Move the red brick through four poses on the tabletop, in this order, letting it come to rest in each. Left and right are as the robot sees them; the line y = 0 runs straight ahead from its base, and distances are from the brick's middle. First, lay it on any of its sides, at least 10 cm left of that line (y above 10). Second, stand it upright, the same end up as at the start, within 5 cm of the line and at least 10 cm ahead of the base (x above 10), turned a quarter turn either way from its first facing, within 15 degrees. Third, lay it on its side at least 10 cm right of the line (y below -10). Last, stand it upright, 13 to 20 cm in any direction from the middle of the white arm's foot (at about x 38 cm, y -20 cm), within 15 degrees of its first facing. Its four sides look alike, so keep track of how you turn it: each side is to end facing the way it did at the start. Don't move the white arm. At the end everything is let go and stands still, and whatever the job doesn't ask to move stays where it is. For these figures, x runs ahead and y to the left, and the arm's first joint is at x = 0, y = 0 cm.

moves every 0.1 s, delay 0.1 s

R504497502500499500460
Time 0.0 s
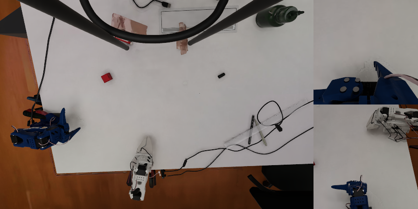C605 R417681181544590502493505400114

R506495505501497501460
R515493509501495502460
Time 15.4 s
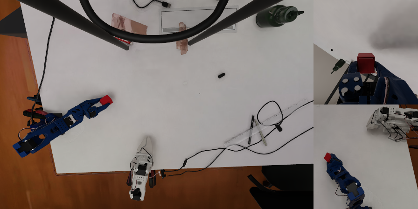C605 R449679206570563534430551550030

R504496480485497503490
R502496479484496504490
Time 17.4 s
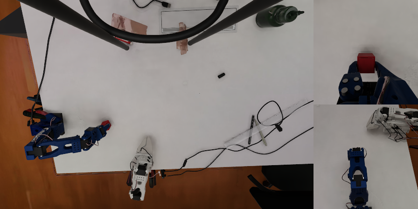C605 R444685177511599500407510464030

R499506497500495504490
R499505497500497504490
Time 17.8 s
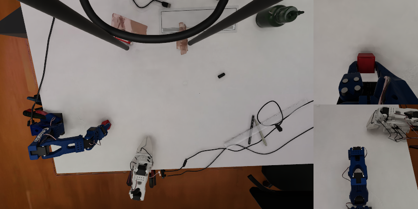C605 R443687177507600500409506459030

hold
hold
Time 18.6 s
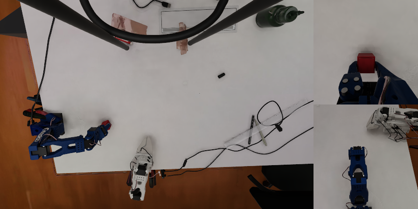C605 R443687177506600500409506459032

R497503498500500500521
R499506498500499500506
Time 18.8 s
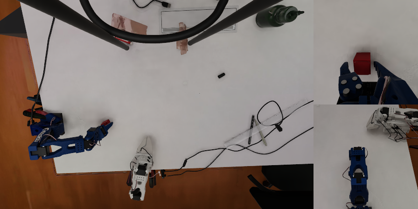C605 R443687176506600500409506459052

R499506499
R498504499
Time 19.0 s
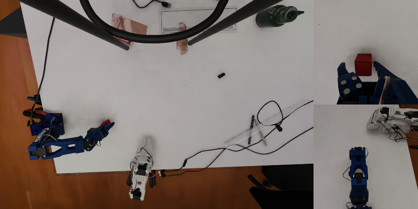C605 R443687176508600500409507459053

R498503500
R498502500
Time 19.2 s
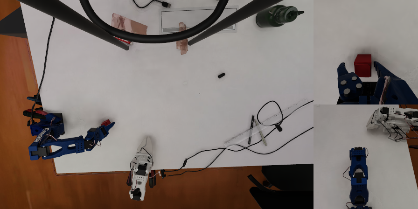C605 R443688176507600500409506458053

R498502500
R499502500
R499501500
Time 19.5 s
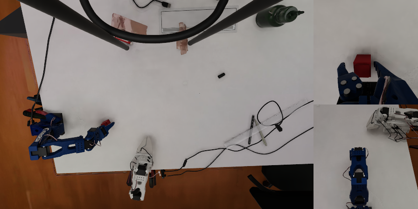C605 R443688176507600500409506458053

hold
hold
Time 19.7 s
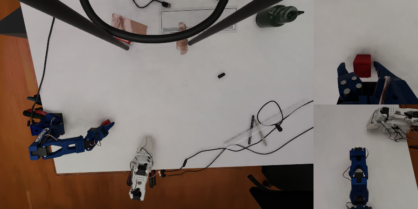C605 R443688176507600500409506458053

hold
hold
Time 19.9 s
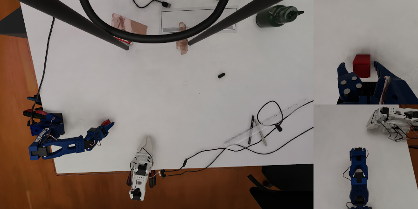C605 R443688176507600500409506458053

R503499504500499500460
R507498506500499500460
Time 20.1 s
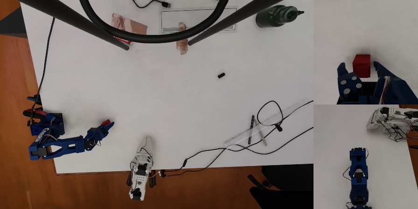C605 R443688176506600500409505458042

R505499504500500500460
R503498502500500499470
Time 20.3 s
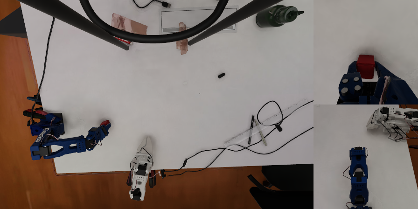C605 R444688176506600500409505458031

R502491499500499496470
R502483497499497494470
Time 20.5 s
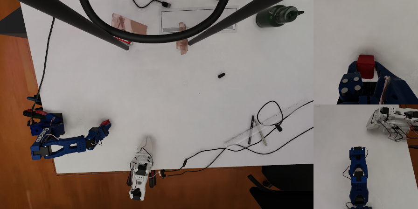C605 R444688176507600500410506458031

R504481496499494488490
R504484495497492485490
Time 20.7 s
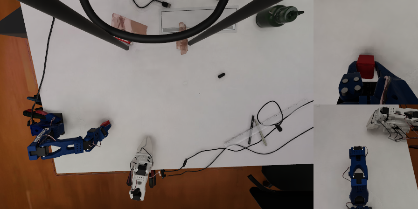C605 R444685176512599499412511454031

R505487493496492484490
R505488491495493484490
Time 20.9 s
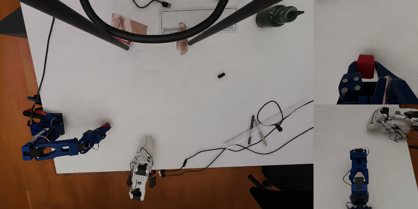C605 R445682175523597498417519448031

R504492489494494485490
R506494487493495484490
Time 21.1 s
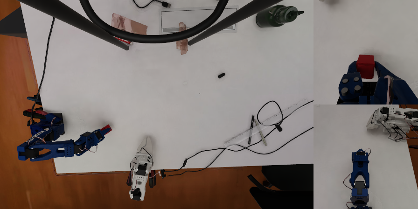C605 R446680172537593495424528441031

R505496486492496485490
R505497485491496485490
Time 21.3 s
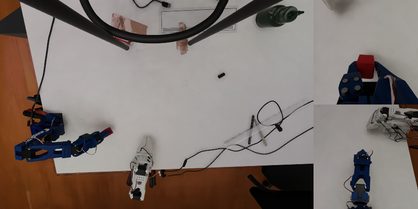C605 R448679169547588492429532437031

R504497484490497486490
R503498483490498486490
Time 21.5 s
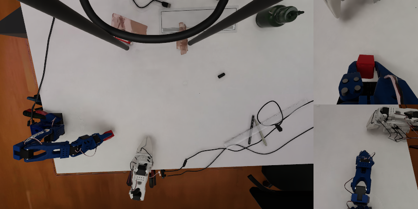C605 R448679166554583488434534433031

R503499482489499487490
R502499482488499488490
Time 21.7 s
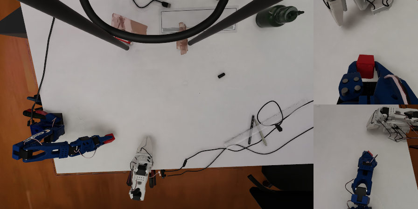C605 R449679161565574481439535429031

R502500483488499489490
R502500483487499490490
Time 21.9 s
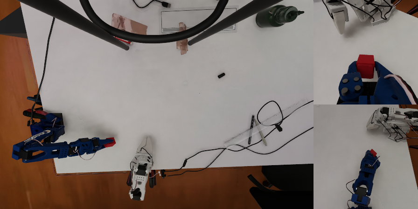C605 R450677157572564474443533425031

R500502484487499491490
R499503485486500491490
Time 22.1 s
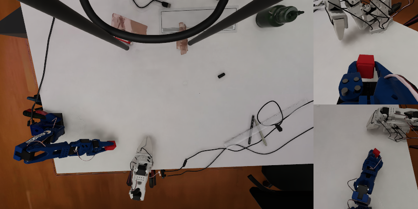C605 R450677154576558469446530422031

R499506486486500492490
R499508486486501492490
